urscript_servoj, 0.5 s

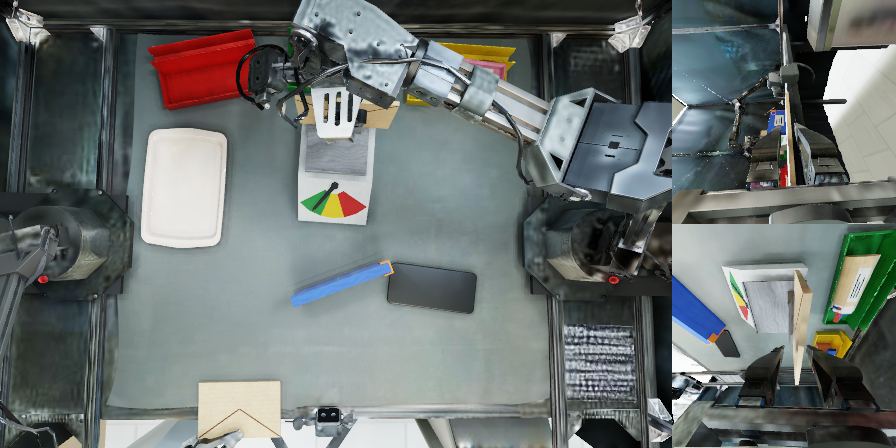R joints -23 36 -42 -5 108 -20, 200 -42 174, -2 -23 -97, 100 -6 -1, 31. L joints -76 61 -6 79 97 -56, -345 163 5, 44 -90 0, 0 0 -100, 19. Camera -10 -1 705, 7 -2 -100, 0 -100 2
servoj([-0.3952, 0.6241, -0.7342, -0.0796, 1.8881, -0.3434]) # right
rq_move(136) # right
servoj([-1.3220, 1.0562, -0.1008, 1.3837, 1.6978, -0.9848]) # left
rq_move(182) # left

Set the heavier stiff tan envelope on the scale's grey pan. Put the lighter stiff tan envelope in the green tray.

servoj([-0.3928, 0.6117, -0.7378, -0.0864, 1.8774, -0.3412]) # right
rq_move(253) # right
servoj([-1.3220, 1.0560, -0.1000, 1.3815, 1.6976, -0.9865]) # left
rq_move(255) # left
